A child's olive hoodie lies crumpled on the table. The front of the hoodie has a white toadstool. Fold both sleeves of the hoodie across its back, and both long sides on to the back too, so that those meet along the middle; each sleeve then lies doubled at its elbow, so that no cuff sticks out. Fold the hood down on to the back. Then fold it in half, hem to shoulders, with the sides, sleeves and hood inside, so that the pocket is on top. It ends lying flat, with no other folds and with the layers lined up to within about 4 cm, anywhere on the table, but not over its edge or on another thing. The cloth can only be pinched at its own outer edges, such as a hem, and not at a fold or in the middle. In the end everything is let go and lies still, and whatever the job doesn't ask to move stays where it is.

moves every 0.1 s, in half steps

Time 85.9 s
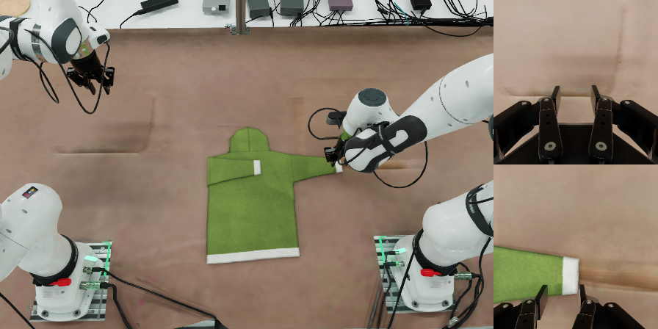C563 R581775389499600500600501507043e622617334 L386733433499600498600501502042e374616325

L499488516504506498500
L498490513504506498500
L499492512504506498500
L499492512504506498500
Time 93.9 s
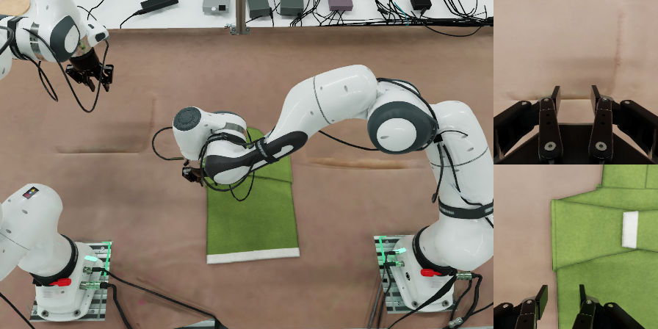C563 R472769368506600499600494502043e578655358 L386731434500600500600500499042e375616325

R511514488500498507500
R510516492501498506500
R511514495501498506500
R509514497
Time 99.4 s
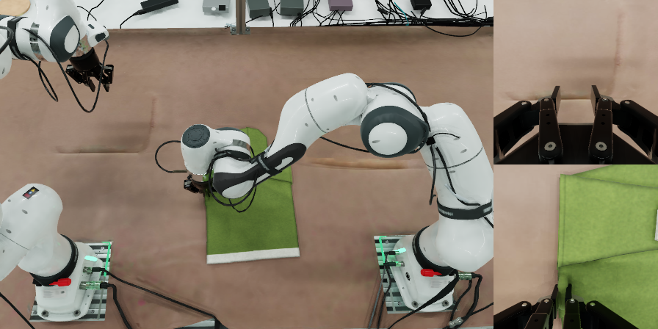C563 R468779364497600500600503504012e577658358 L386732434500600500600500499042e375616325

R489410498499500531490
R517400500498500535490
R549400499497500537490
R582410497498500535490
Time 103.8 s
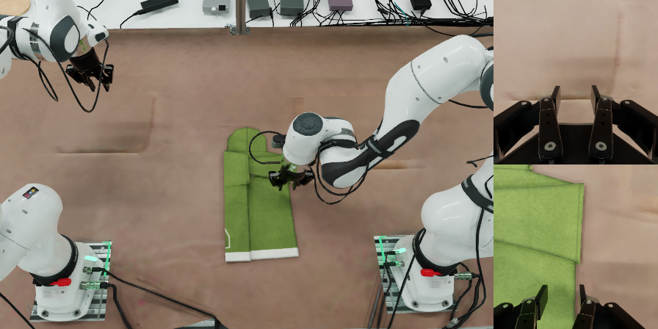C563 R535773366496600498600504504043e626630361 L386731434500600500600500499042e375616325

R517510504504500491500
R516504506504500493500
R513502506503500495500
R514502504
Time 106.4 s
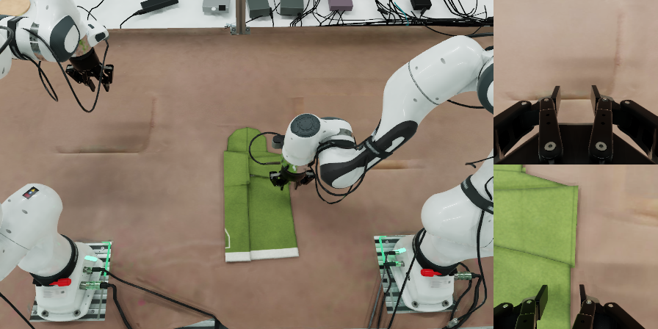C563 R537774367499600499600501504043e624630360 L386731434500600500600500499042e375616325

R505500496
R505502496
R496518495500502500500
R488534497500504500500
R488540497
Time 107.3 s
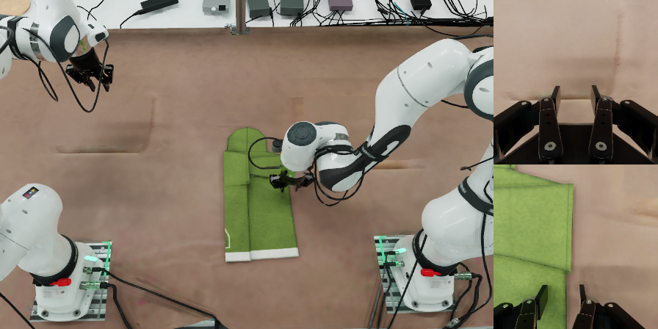C563 R538779368502600503600498503043e619631361 L386731434500600500600500499042e375616325

R480514491491502506500
R481514489491502506460
R481514489491500506460
R481514489491500506460
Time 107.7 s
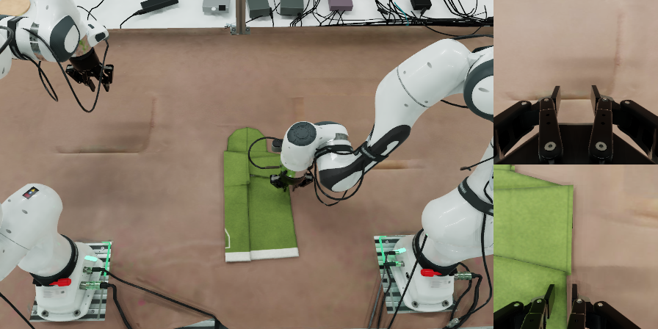C563 R538779368502600503600498502018e619631361 L386731434500600500600500499042e375616325

R482514488491500506475
R482514488491500506489
R482514488491500506489
R482514488491500506489
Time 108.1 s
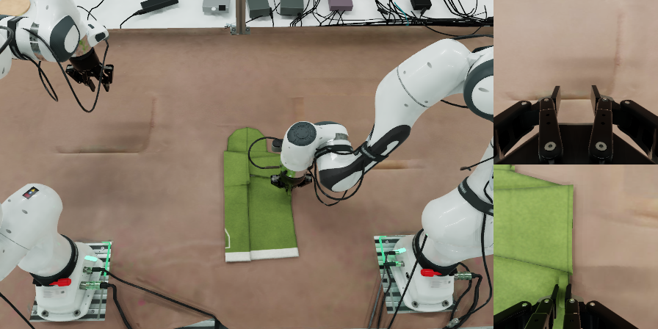C563 R537780368502600503600498502011e619631361 L386731434500600500600500499042e375616325

R482514488491500506490
R483512489492500504490
R487510491493500503490
R491506496
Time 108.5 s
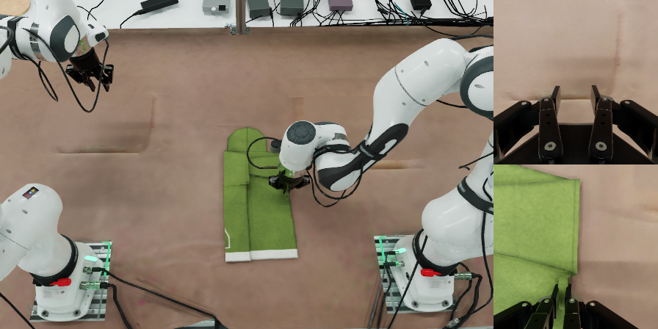C563 R535781367500600500600500502011e619633363 L386731434500600500600500499042e375616325

R507480497498500496490
R522454496498498489490
R525428495498498477490
R523408501501496467490
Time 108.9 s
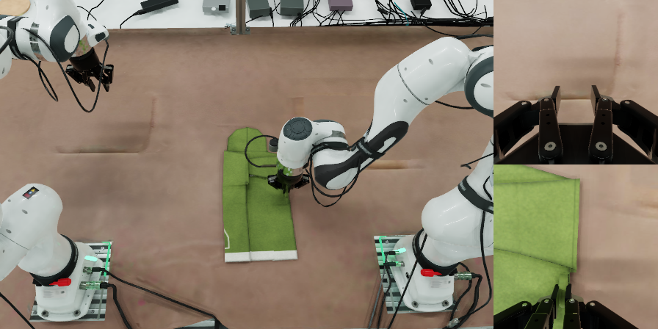C563 R535776366504600498600496500011e620632362 L386731434500600500600500499042e375616325

R510402507507496461490
R494400506511494459490
R476410500511494459490
R459418497511494459490
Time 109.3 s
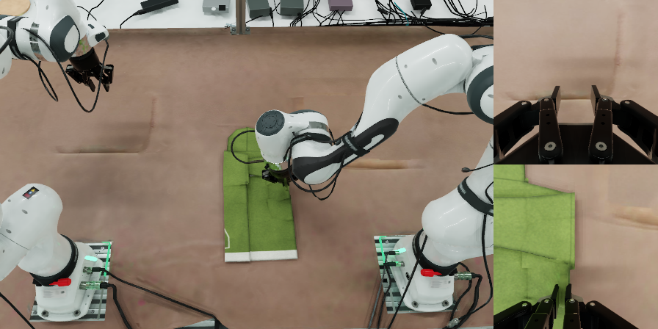C563 R533764368523597503597477501011e615630358 L386731434500600500600500499042e375616325

R444434494508496460490
R432450490505498460490
R424472485501500462490
R420490483497502462490
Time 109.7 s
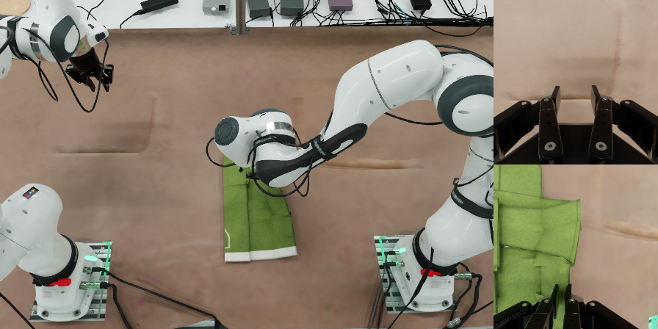C563 R524756368541591512591459502011e600636356 L386731434500600500600500499042e375616325

R418506486497502462490
R416516492500500461490
R415528494500500461490
R415534494501500462490
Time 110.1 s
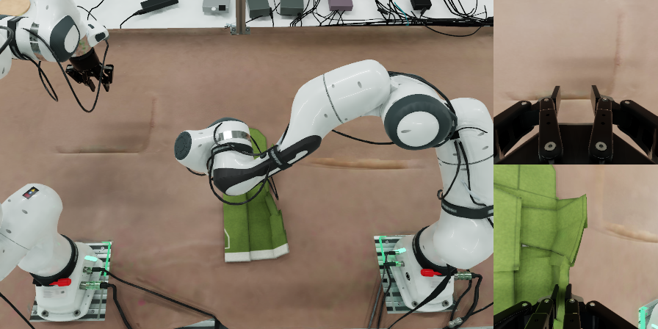C563 R512759367557581515582443501011e580651355 L386731434500600500600500499042e375616325

R422536494500500464490
R431536495498498467490
R452522497494498477490
R471506497490498486490
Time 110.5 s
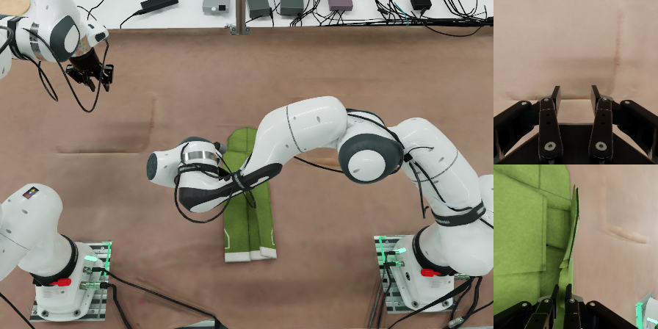C563 R503766366568571519573431498011e564670348 L386731434500600500600500499042e375616325

R487490501490500493490
R497476505488498497490
R498468503489498498531
R498468499489496498531
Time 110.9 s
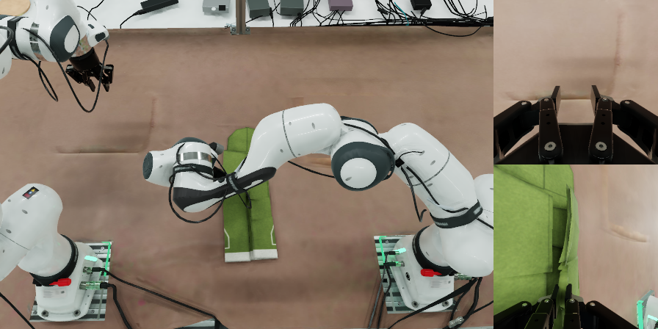C563 R502767367569571517572431497017e562675346 L386731434500600500600500499042e375616325

R494450498480486501531
R491430499469474506520
R489416512462466510507
R493408529458462515500
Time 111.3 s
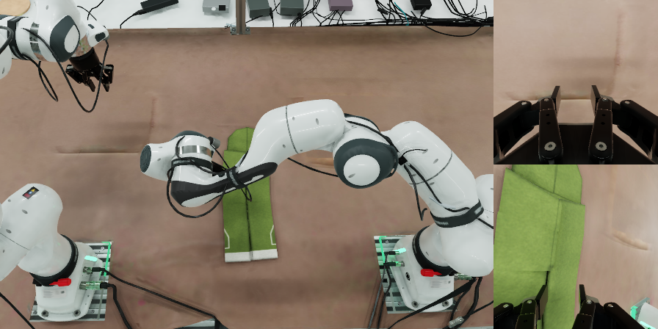C563 R499762368565574516574433511042e563672348 L386731434500600500600500499042e375616325

R501422549457458517500
R510438560459456518500
R517460564460454517500
R520472564463454516500
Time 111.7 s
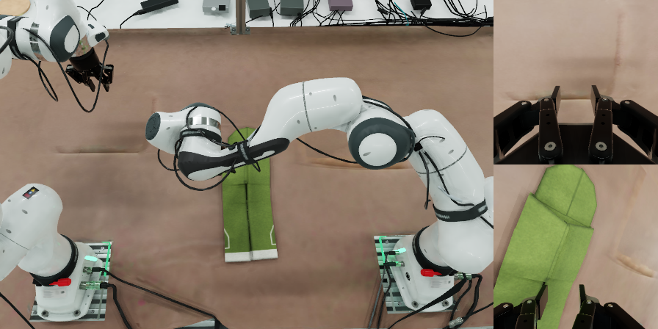C563 R497755379555583512575445536042e570665354 L386731434500600500600500499042e375616325

R521482562464452517500
R519484561466450518500
R518484563469448518500
R518482563471448519500
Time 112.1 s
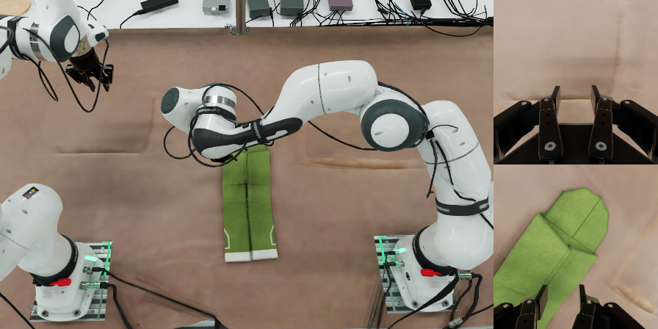C563 R498756391544589508570460559042e578662362 L386731434500600500600500499042e375616325

R516480562473448518500
R516480562475448519500
R516482562477448520500
R515482561478446522500
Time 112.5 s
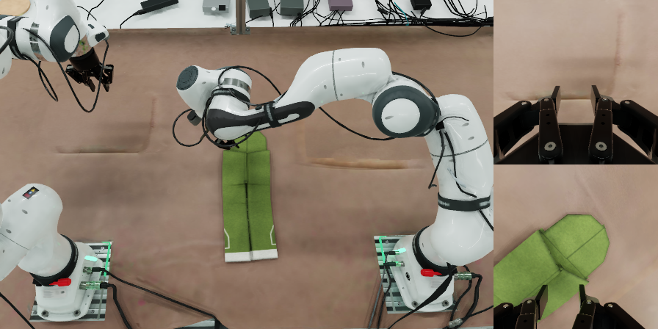C563 R498757403533594506558475577042e585660367 L386731434500600500600500499042e375616325

R516486559479446520500
R516488559481446521500
R515494556484446520500
R512502554484446523500
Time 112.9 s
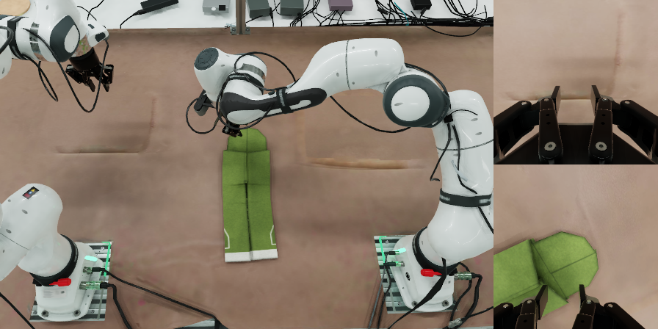C563 R499758415522598504541487590042e592660373 L386731434500600500600500499042e375616325

R511514548484444523500
R509524544484444523500
R504538537486444524500
R501542527487448523500
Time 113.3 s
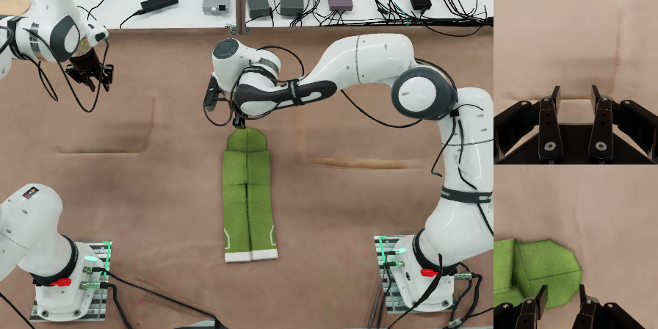C563 R501763424510599503518496598042e598661377 L386731434500600500600500499042e375616325

R499532512491460518500
R498526503491470513500
R497518498493478510500
R495514497496482509500
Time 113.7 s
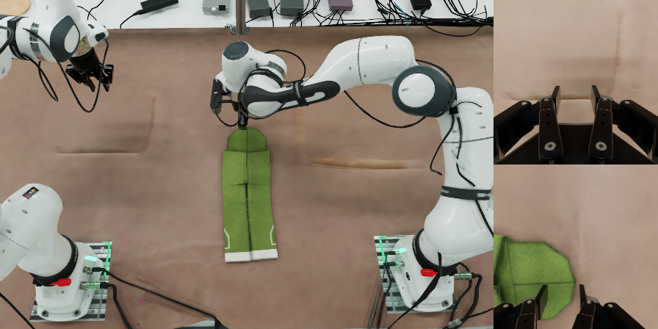C563 R501771427505600501507499600042e601665381 L386731434500600500600500499042e375616325

R497510498497484508500
R498508499497486508500
R502506501497486505500
R502504501497488505500
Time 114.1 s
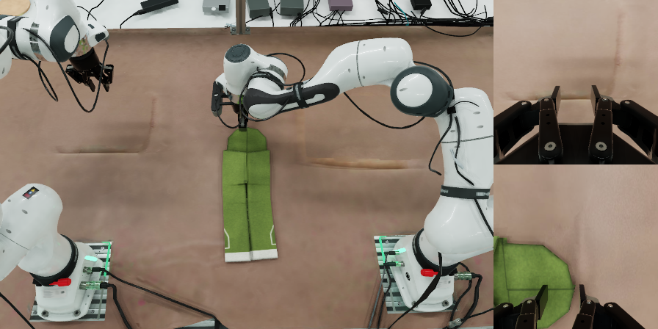C563 R500774428503600500504500600042e601667382 L386731434500600500600500499042e375616325

R502504501497488505500
R501504503497488505500
R501498503497488505500
R499494502498490503500
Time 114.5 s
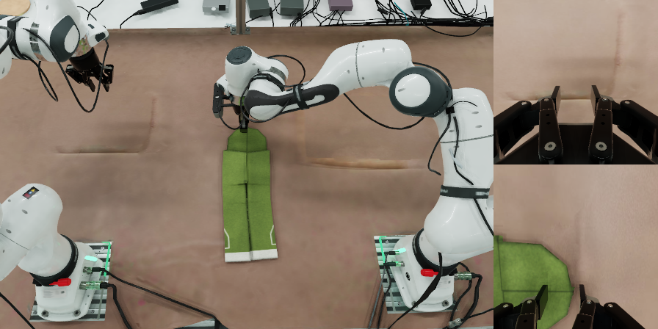C563 R501777428502600500502500600042e601668382 L386731434500600500600500499042e375616325

R497488501499492504500
R497486501499492504500e514500507
R497484501499492504500e514500507
R497484498497492505500
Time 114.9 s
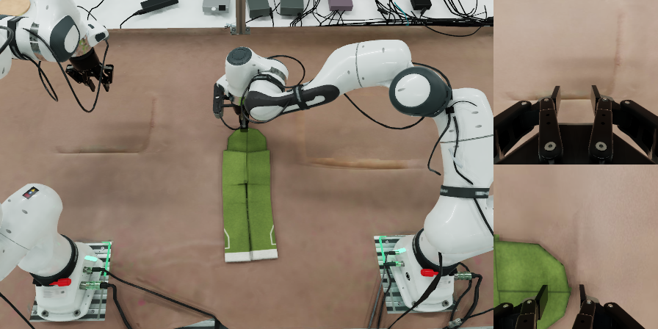C563 R501777429502600501501499600042e602669382 L386731434500600500600500499042e375616325

R497484493495494504500
R497484493495494504500
R499484494495494504500
R498482496495494504500
R498482496498494503500
R496482495498494503500
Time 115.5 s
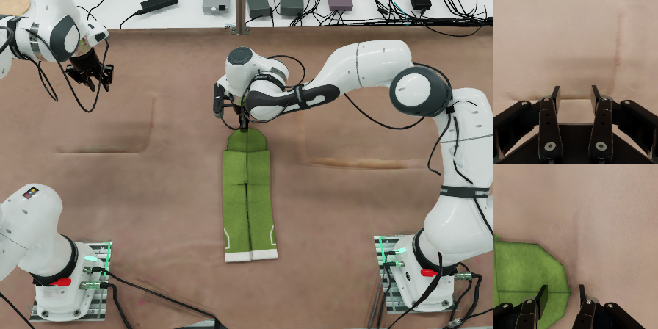C563 R501777429502600501501499600042e602669383 L386731434500600500600500499042e375616325

R497482493498494503500
R497482493495494504500
R497482493495494504500
R497482493495494504500
R497482493495494504500
R497482493495494504500
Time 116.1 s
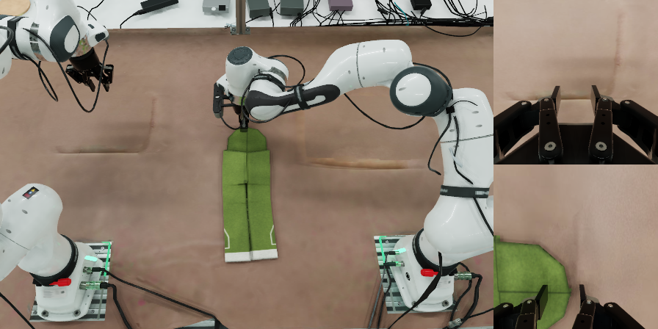C563 R500776429501600501500499600042e602669383 L386731434500600500600500499042e375616325

R499486494496494502500
R503490495
R504496493
R506500492
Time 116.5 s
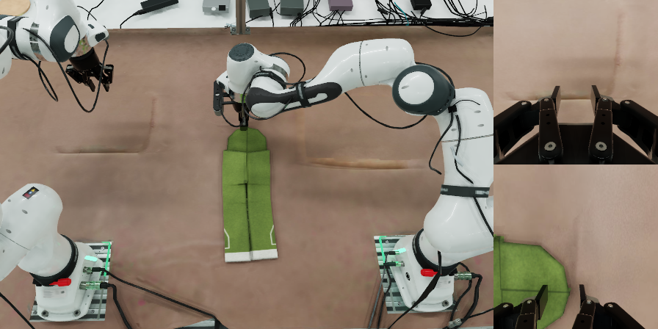C563 R500775429500600500498500600042e603669383 L386731434500600500600500499042e375616325

R506502492
R506500492
R506500492
R506500492
R504500493
R514516493
R524532492
R523540494
R519542496
R508530498
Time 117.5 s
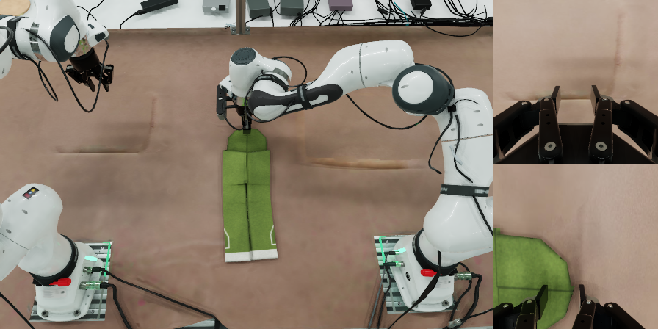C563 R503780428501600498498502600042e604671384 L386731434500600500600500499042e375616325

R503520499
R500510500
R501504503
R501502503504500501460
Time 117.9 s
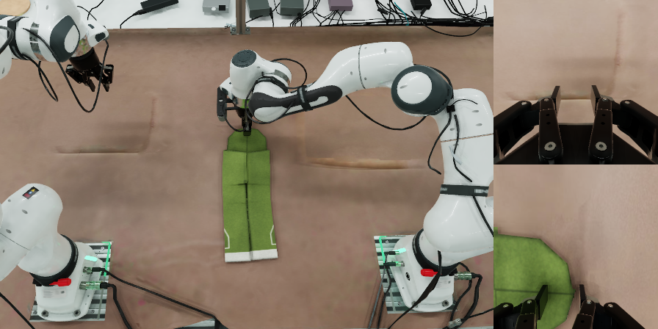C563 R503781428501600497498503600042e604672384 L386731434500600500600500499042e375616325

R501502503504500501460
R502502501504500501460
R504506501503500499473
R506506499503500499487
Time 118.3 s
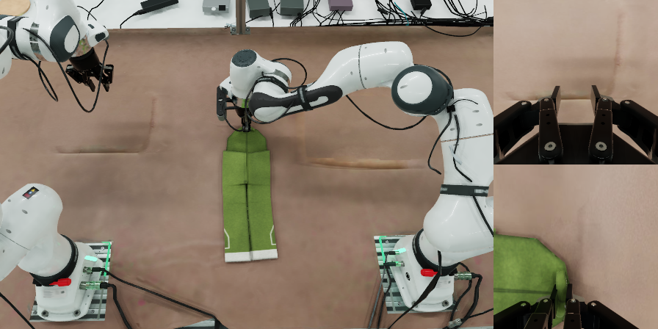C563 R502781428500600498498502600013e604672384 L386731434500600500600500499042e375616325

R506506499503500499487
R506506499503500499487
R506506499
R506506499
R507506500
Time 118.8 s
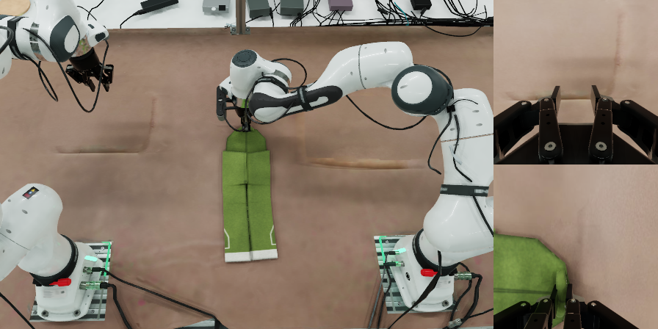C563 R502781428499600498498502600013e604672384 L386731434500600500600500499042e375616325

R508506498
R509480504504502498490
R508454510507502497490
R509426508518502498490
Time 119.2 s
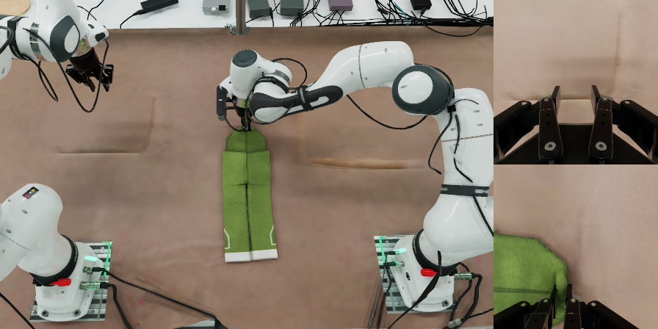C563 R502780429499600500497500600013e605670384 L386731434500600500600500499042e375616325

R508400506528502497490
R509384487537502498490
R512380467540504498490
R516388448540504498490
